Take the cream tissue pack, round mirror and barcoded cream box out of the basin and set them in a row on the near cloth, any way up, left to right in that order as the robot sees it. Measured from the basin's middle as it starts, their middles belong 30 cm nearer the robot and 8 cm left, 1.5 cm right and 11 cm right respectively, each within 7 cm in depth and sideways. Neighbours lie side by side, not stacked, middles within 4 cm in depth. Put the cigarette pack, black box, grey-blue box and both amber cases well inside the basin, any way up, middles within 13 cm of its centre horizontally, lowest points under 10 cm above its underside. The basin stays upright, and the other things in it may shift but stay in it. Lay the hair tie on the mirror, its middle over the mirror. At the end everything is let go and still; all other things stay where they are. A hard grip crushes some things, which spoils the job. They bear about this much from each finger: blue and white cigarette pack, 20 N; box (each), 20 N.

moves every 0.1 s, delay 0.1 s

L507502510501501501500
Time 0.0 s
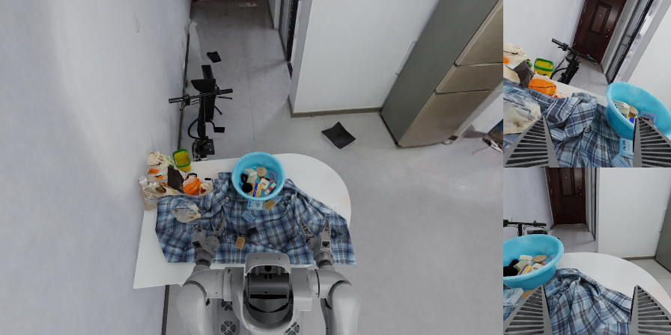C556 R578807378499536593600500501119e558758216 L452807379501534594594466511119e464761217

L513503521502502501500
L522506535503505502460e467544524
L528507545503508504460e458554535
L536507552502512506480
L536506555501512507500
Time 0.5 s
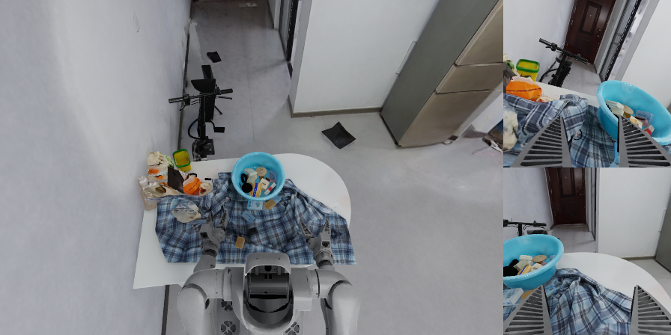C556 R578807378499536593600500501119e558758216 L463811395509532594596471500077e453778231

L534505556499513508500
L533505556498514508500
L533505557496515509500
L534506556494515510500
L531504556493515510500
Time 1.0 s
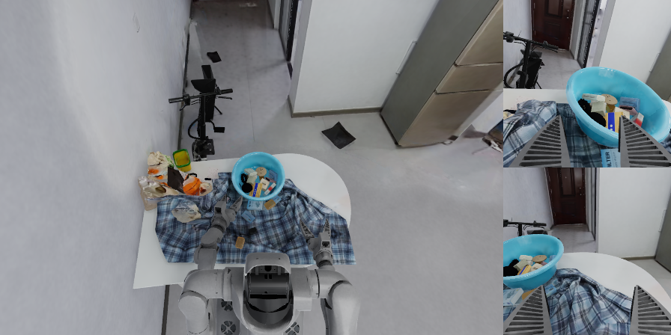C556 R578807378499536593600500501119e558758216 L482818421527542587596484478078e441798270

L529504556492515510500
L529504555492515511500
L527504554491514511500
L524505552490512510500
L523504551491511510500
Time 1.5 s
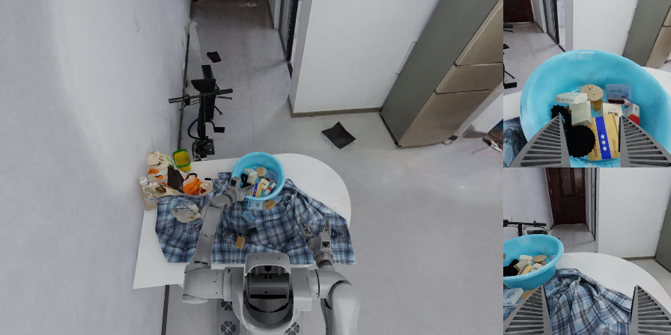C556 R578807378499536593600500501119e558758216 L500825445540562568589493454078e434793319

L516505549491509511500
L512504548492507510500
L512503546493506509500
L516503543493506508500
L514504536495504505500
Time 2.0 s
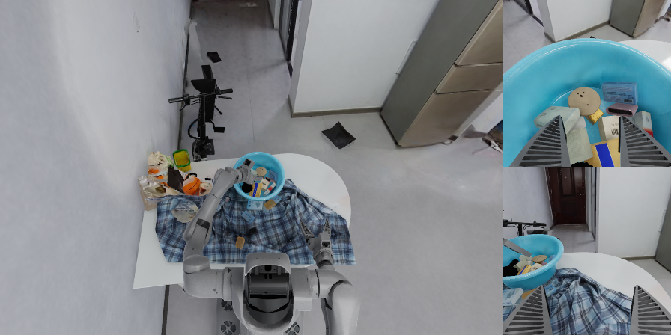C556 R578807378499536593600500501119e558758216 L510834464537579549581498442078e436768353

L511504531497502503500
L507503517
L503496508
L500497503
hold
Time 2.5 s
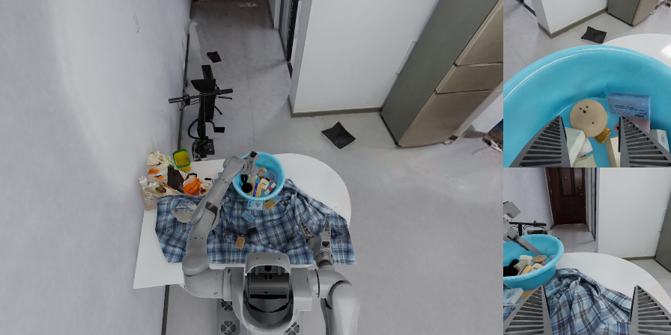C556 R578807378499536593600500501119e558758216 L513835471536581546580498440078e444754363

hold
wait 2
L502511505499500501500
L505522509
L507525510499500501500
L508525510498500502500
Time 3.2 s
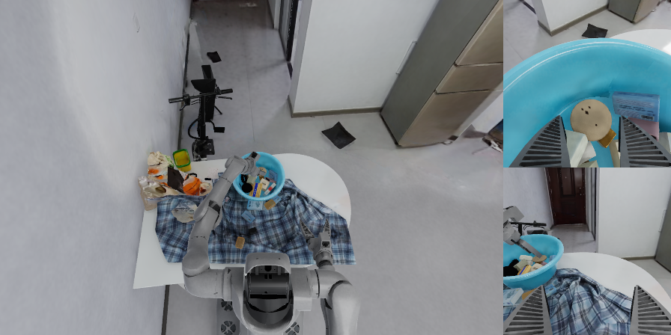C556 R578807378499536593600500501119e558758216 L514842474534583545580499440078e450751365

L508519508
L508510507
L504505503500500500495
L502500501500500500495
L501499501500500500493
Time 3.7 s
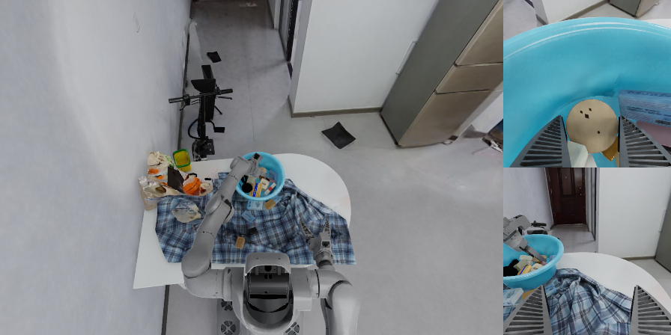C556 R578807378499536593600500501119e558758216 L516849476533584544580499440073e461743368

L500499500500500500493
L500499500500500500494e496504499
L499501499500499500495
L502504496499500499495
L502497499500500499507e499497501
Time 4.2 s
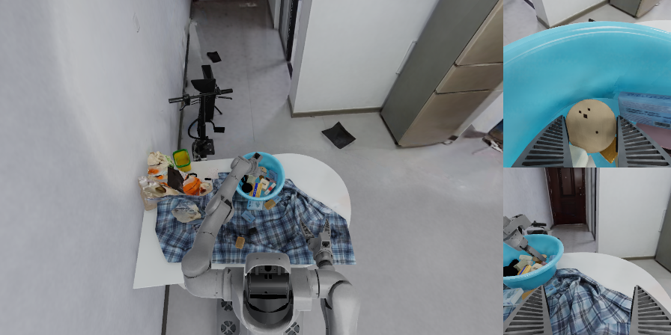C556 R578807378499536593600500501119e558758216 L517849476533584543580499440071e460743368

L502490503
L500481506
L507475506502500499500
L512473505503500498500e487514497
L509476503503500498500e489515496
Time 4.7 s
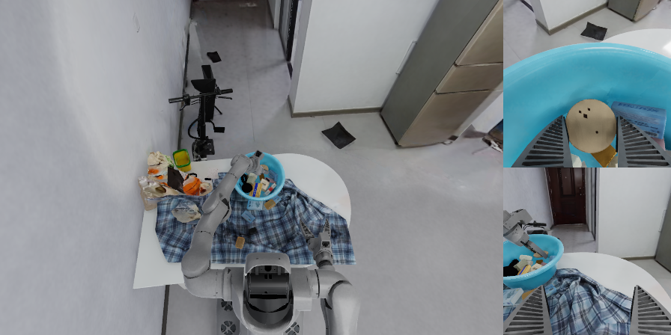C556 R578807378499536593600500501119e558758216 L519839479534582546580499441071e458742368

L507491498
L500497501
L498499502
L498498502
L499497502
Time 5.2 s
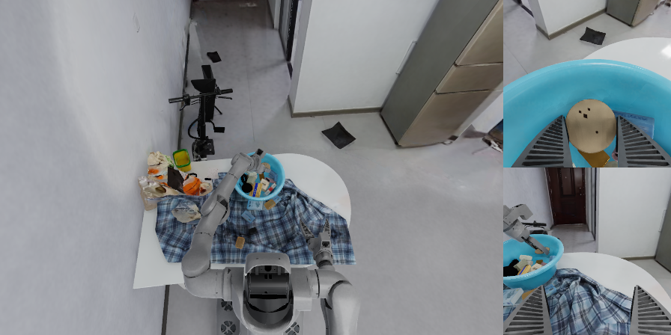C556 R578807378499536593600500501119e558758216 L522838477536582546580499440071e456745368

L499497502
L497499501
L498500500
hold
hold
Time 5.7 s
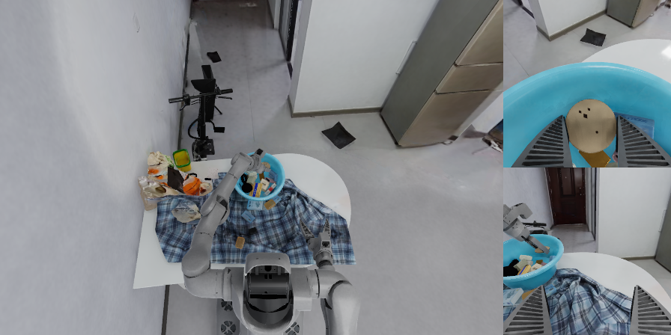C556 R578807378499536593600500501119e558758216 L522837478536581546580499440071e454747367

hold
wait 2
L501493491502500498500
L502487481505500497500
L502489465508500494500
L502490455509501492500
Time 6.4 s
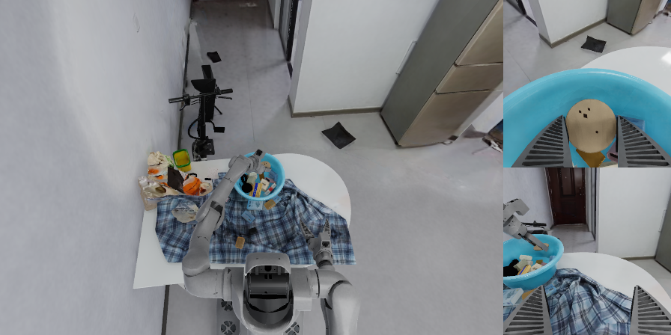C556 R578807378499536593600500501119e558758216 L522830473539575553581500441071e446760359

L501493447510501491500
L502496446509501492500
L504497441508502493500
L504494438508502492500e471535436
L504495432508502493500e471529432
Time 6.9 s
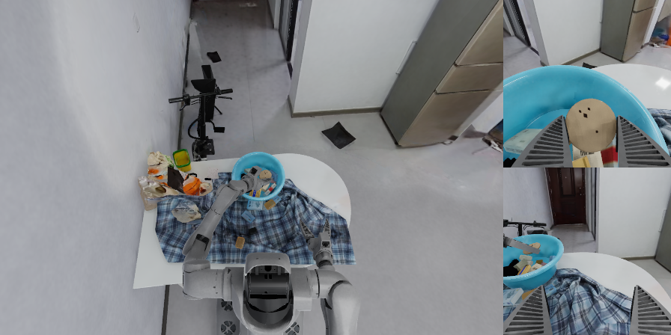C556 R578807378499536593600500501119e558758216 L523823448550558565580499439071e430785331

L502497429507502495500
L504502426504502496500
L504506426501502497500
L503515428499502500500
L503522430497501502500
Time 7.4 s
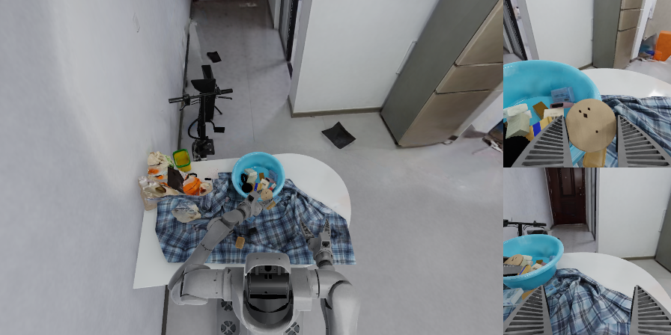C556 R578807378499536593600500501119e558758216 L523823414554550568578500438071e420793302

L503536437494501504500
L503546444492502505500
L500553461490501507500
L500555474489501509500
L499548488491500508500
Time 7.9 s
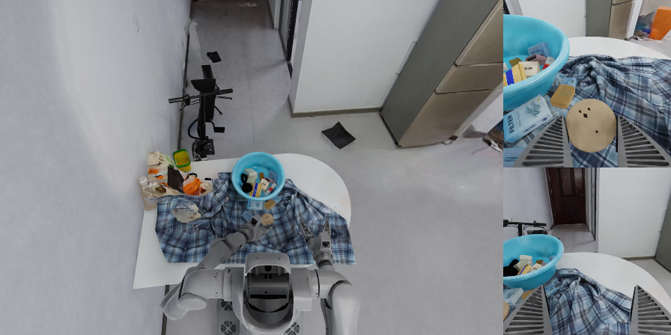C556 R578807378499536593600500501119e558758216 L523846389548566558577500436071e418794289

L500537498494500506500
L500525501496500503500
L500517502
L501509501500500500516
L502503500500500500516e495497506
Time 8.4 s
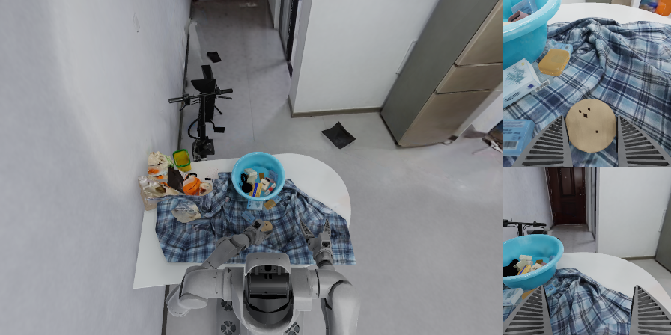C556 R578807378499536593600500501119e558758216 L523859388544572554577500436076e421795293

L502500500500500500510e495497506
L501499503
L502499501
L503499500
L502499500
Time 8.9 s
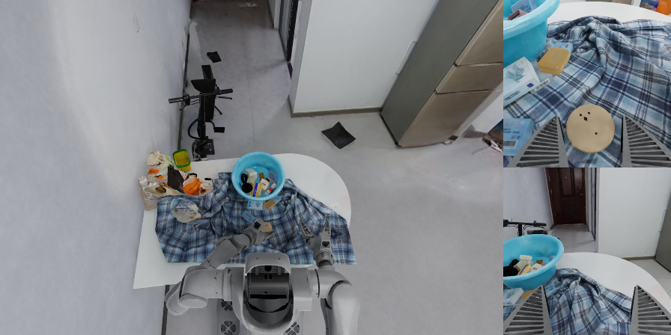C556 R578807378499536593600500501119e558758216 L523859388544572554577501436085e420795294

hold
hold
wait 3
L497489496
L494478493
L486472485502497498475
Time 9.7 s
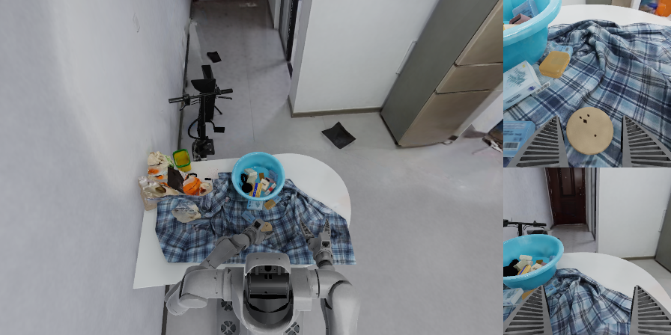C556 R578807378499536593600500501119e558758216 L522854388544571554577501437085e419794289

L479470478503494497475
L471478466502489497489
L465484461502485497500e485477433
L457494456499482499500e489471430
L454500453496481500500
